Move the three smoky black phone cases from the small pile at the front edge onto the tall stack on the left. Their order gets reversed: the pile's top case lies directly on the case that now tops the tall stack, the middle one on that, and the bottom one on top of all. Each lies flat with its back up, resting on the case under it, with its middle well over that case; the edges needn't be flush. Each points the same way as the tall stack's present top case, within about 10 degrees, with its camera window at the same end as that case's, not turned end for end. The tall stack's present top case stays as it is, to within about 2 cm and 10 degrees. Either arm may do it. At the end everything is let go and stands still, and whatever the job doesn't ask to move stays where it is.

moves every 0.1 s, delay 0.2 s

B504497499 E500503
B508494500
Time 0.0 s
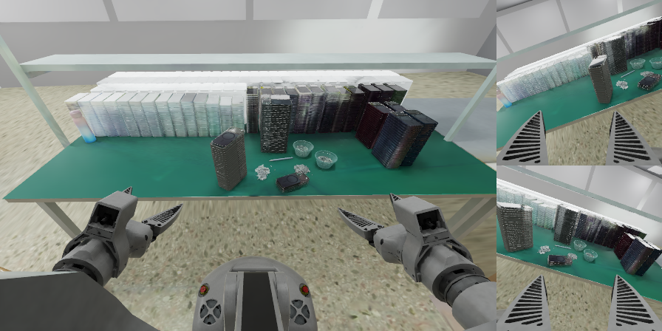C539 R577598333503540592595470510119e549557172 L443596334498538592594533488119e390531194 E500539

B511491500
B515488500
B517486500
B517486500
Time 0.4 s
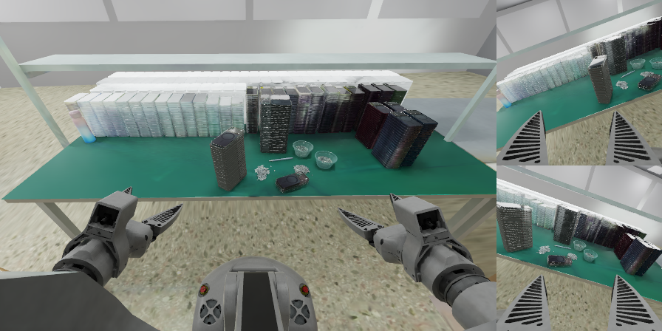C539 R578598333503540592595470510119e549557172 L443596334498538592594533488119e391531195 E500539

B518485500
B518485500
B518485500
B518485500
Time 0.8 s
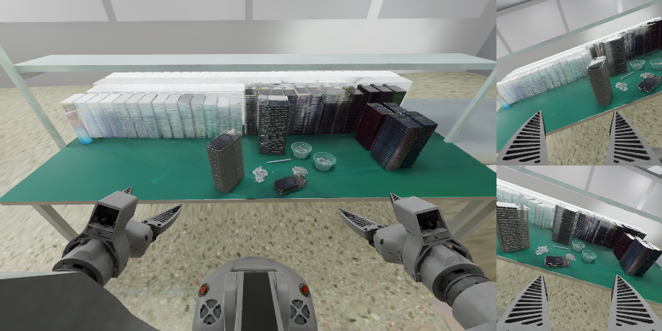C538 R577600337504540592595470509119e548558176 L443597339499538592594533488119e389533199 E500539

B518486500
B517486500
B517486500
B517486500
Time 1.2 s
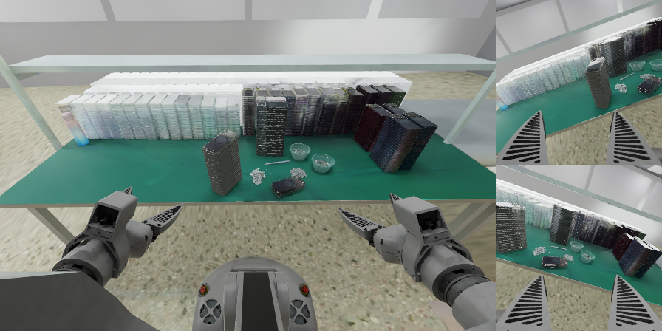C539 R576599338503540592595470510119e548558177 L442597339498538592594533488119e389532199 E500539

B518485500
B518485500
B518485500
B518485500
